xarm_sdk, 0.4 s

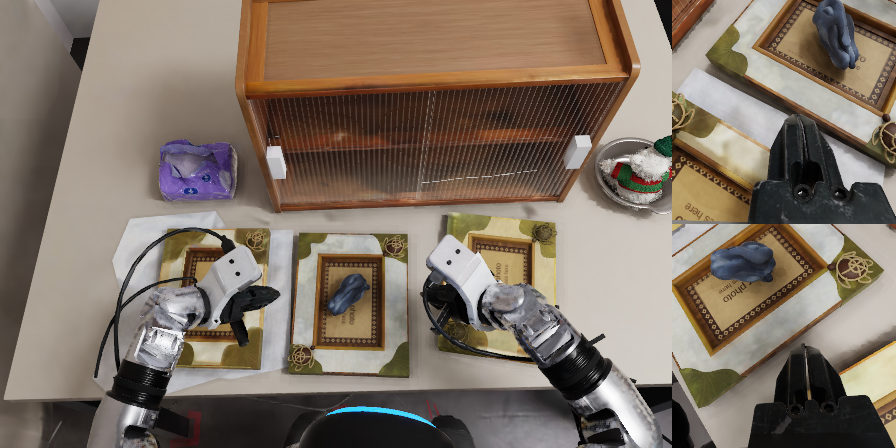R 293 -48 58, 32 62 -72, 88 -47 -1, 0. L 273 175 60, 41 -65 -64, -84 -55 2, 0. Camera 2 5 860, 44 10 -89, 11 -99 -6
right.set_servo_cartesian([293.2, -48.4, 57.6, -178.9, -44.3, 61.1])
right.set_gripper_position(0)
left.set_servo_cartesian([273.4, 175.4, 60.1, 178.2, -50.1, -55.4])
left.set_gripper_position(0)

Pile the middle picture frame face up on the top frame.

right.set_servo_cartesian([293.2, -48.4, 57.6, -178.9, -44.2, 61.1])
left.set_servo_cartesian([276.2, 182.3, 58.9, 178.9, -49.9, -57.0])
